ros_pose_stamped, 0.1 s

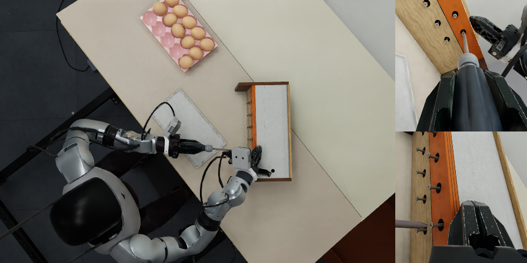R 432 -114 130, 80 34 -50, 60 -56 57, 0. L 290 -12 103, 78 -63 0, -26 -32 91, 26. Camera 288 -3 1221, 2 3 -100, 83 -56 0
right_pose: {position: {x: 0.4321, y: -0.1142, z: 0.1300}, orientation: {x: 0.732, y: 0.461, z: 0.496, w: 0.077}}
right_gripper: {position: 0.0000}
left_pose: {position: {x: 0.2896, y: -0.0118, z: 0.1033}, orientation: {x: 0.689, y: 0.165, z: 0.433, w: 0.557}}
left_gripper: {position: 0.0260}

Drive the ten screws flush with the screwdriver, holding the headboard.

right_pose: {position: {x: 0.4270, y: -0.1143, z: 0.1155}, orientation: {x: 0.745, y: 0.463, z: 0.477, w: 0.064}}
left_pose: {position: {x: 0.2876, y: -0.0109, z: 0.1034}, orientation: {x: 0.689, y: 0.164, z: 0.436, w: 0.555}}
left_gripper: {position: 0.0000}
